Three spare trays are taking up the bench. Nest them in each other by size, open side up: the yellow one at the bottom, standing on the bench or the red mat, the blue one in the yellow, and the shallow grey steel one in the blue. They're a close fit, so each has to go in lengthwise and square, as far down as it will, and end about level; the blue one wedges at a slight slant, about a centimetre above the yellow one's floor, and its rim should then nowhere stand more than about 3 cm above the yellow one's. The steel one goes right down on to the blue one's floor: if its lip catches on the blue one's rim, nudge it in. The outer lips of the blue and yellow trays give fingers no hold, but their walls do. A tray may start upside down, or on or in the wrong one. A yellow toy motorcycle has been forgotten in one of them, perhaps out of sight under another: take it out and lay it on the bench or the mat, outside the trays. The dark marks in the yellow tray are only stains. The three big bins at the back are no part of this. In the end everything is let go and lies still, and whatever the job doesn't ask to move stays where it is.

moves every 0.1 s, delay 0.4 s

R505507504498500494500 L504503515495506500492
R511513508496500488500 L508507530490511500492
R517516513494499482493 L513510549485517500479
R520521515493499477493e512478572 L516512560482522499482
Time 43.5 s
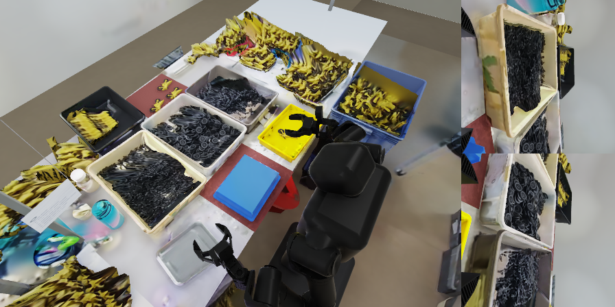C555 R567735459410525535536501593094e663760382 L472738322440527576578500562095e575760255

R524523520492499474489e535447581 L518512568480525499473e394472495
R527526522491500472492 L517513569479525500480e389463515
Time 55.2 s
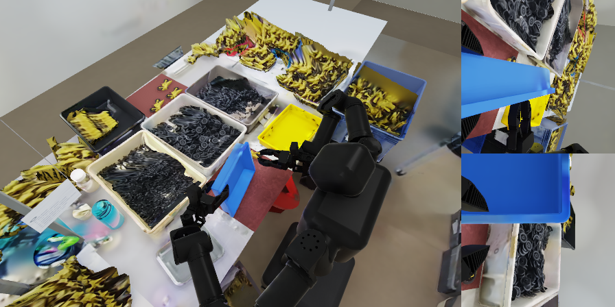C555 R534750415409522534535502594040e630700457 L488734371549528582586471458061e502704247

L501502501
L501502501
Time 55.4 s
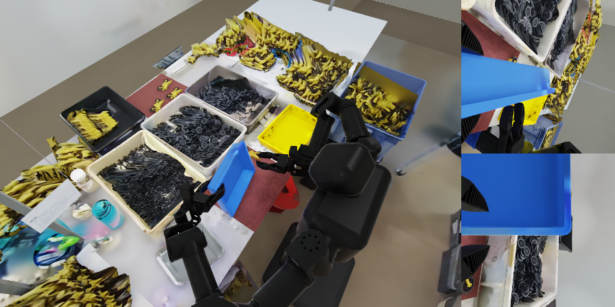C555 R532750413408521534535502594040e627702456 L486734372550527582585466459061e501705249

L501502500
L501502500
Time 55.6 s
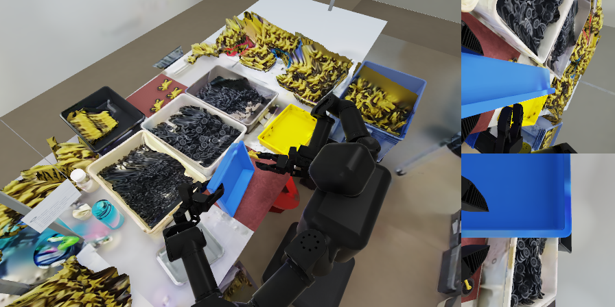C555 R532750413408521534535502594040e627703456 L485734372550528582585466460061e500706249

L501502500
hold
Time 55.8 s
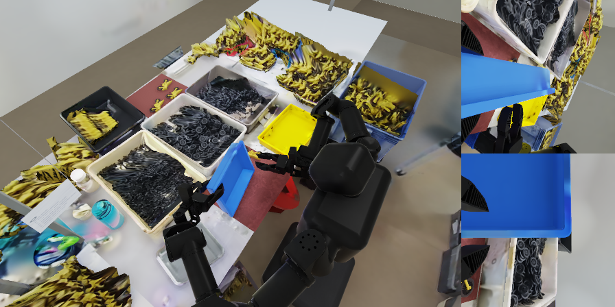C555 R532750413408521534535502593040e627703456 L486734372550528582585466460061e501706250

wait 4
R489503505
R478506510499500501500
R471506513
R470507513e490506498
R476504510e494506498
R482502507
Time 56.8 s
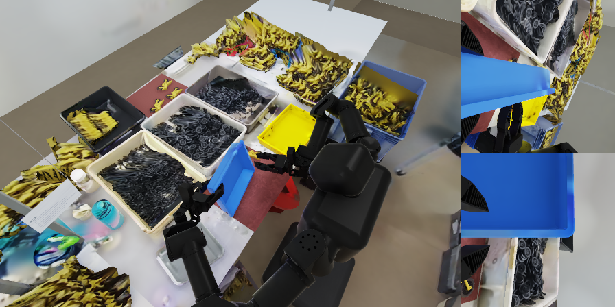C555 R529751414409521534536502593040e625703456 L486734372550528582585466460061e500706250

R488502503500499501460
R492501502500499501460
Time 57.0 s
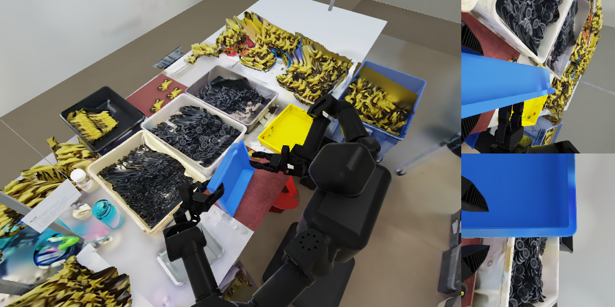C555 R522753417408521534535503593040e622704456 L486734372550528582585466460061e500706250

R497501501500500500470
R499499500500500500490
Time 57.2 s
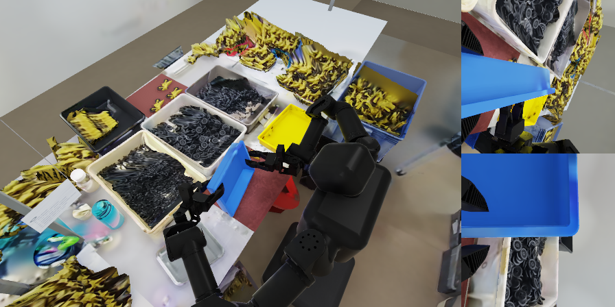C555 R519754419408521534536503593040e621705456 L486734372550528582585466460061e500706250

hold
hold
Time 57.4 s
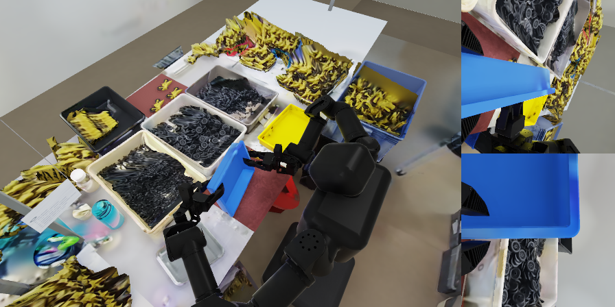C555 R517755420408520534535503594009e620705455 L486734372550528582585466460061e500706250

hold
hold
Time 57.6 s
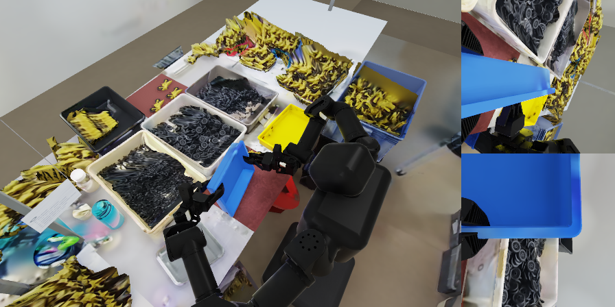C555 R516755420408520534535503594003e620705455 L486734372550528582585466460061e500706250

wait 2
L500501499499500500526
L500501499499500500526
L500499499500500499523
L499495500501500500511
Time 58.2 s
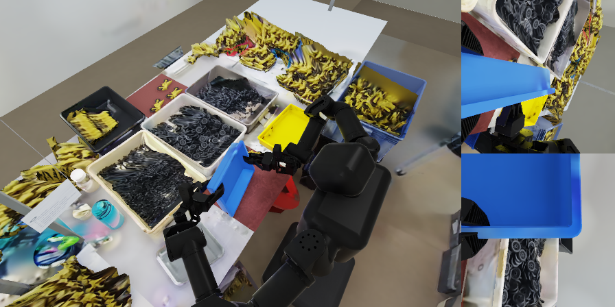C555 R516755420408520534535503594003e620705455 L486734372550528582585466460061e500706250

L491491487
L483488475
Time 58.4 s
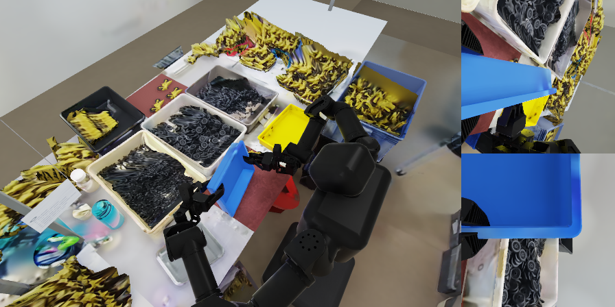C555 R516755420408520534535503594003e620705455 L486736372550529582585465461074e500706250

L472489459497496500500
L469492449494494500500
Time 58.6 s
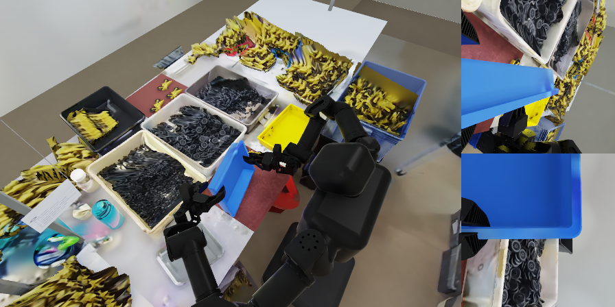C555 R516755420408520534535503594003e620705455 L486735372550529582585465460085e501706249

R507494501496501494497 L466502441487488500500
R515488503492503488497 L468512438481484499500
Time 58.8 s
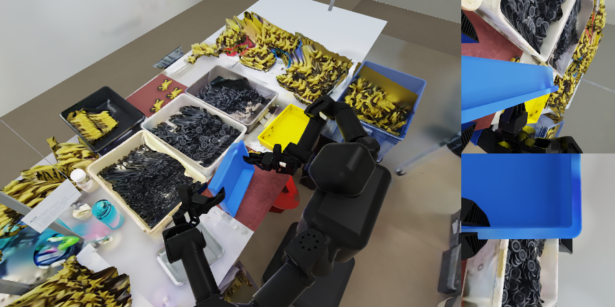C555 R516755420408520534535503594003e620705455 L483733367550529581585465460085e502704247

R525479506488504482497 L470515437479483499500
R531474507485504478498 L470515439479483499500
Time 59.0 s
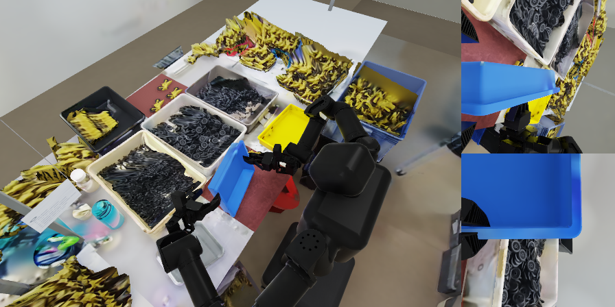C555 R516755420408520534535503594003e621704456 L477732357548532582586463464085e505701242

R539472517484504477498 L468516440479483499491
R546476526483505477498 L466518441480482499491
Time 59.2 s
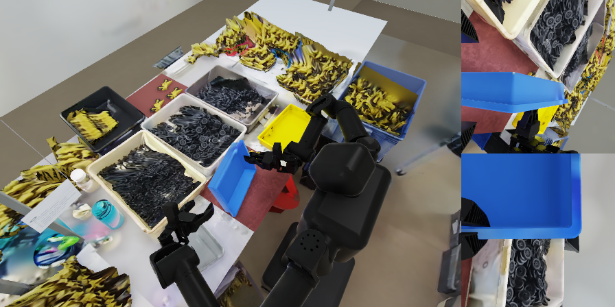C555 R520754421412531535538505592003e625700456 L471735344539543582589458480085e509697237

R554484539484506477498e571499481 L465521443480482499480
R556488546485505478498e556510480 L465524443480483499484
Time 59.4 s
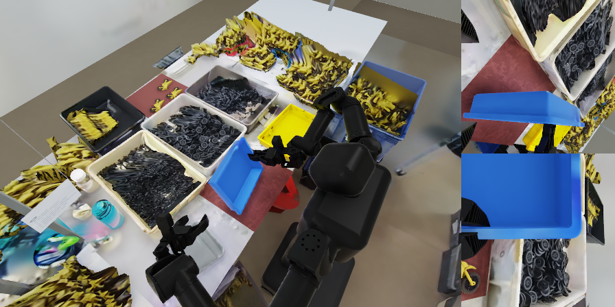C555 R527751423421552533543508590003e635692457 L465739331529555578590456498085e512694233

R554491553486506480498 L464525447480484499473
R553495554487507482498 L464526448481484498480
